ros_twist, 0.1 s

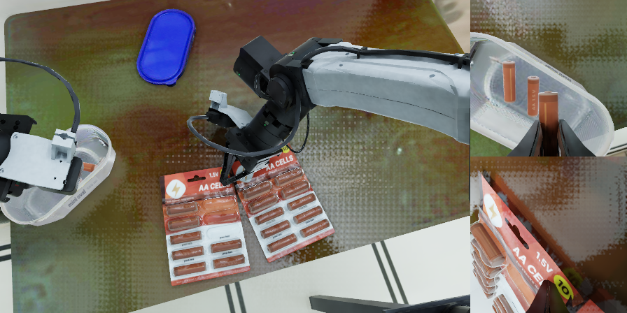R 280 9 13, -39 60 -70, 36 -60 -72, 0. L 289 270 96, -2 -15 -99, -96 26 -2, 14. Camera 118 51 547, 34 -11 -93, -15 -99 6

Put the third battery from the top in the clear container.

right_twist: {linear: {x: 0.000, y: 0.000, z: 0.000}, angular: {x: 0.00, y: 0.00, z: 0.00}}
right_gripper: {position: 0.000}
left_twist: {linear: {x: 0.011, y: 0.032, z: 0.000}, angular: {x: 0.01, y: -0.05, z: -0.04}}
left_gripper: {position: 0.008}
